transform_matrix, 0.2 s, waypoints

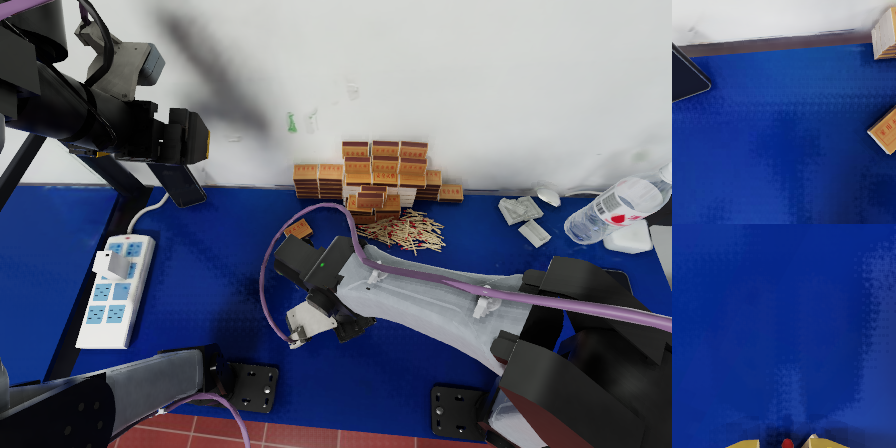R 134 19 22, -1 -1 -100, 87 50 -1, 10. L 278 270 303, 47 -2 -88, -3 -100 0, 93. Camera 19 -5 628, 44 9 -89, 11 -99 -5
right matrix: -0.497 0.868 -0.006 0.134 0.868 0.497 -0.009 0.019 -0.005 -0.010 -1.000 0.022; gripper: 0.010
left matrix: 0.883 -0.026 0.468 0.278 -0.020 -1.000 -0.016 0.270 0.468 0.005 -0.884 0.303; gripper: 0.093

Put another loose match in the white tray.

right matrix: -0.492 0.871 -0.023 0.132 0.870 0.490 -0.046 0.016 -0.029 -0.042 -0.999 0.013
left matrix: 0.883 -0.026 0.468 0.277 -0.021 -1.000 -0.016 0.270 0.468 0.005 -0.884 0.303
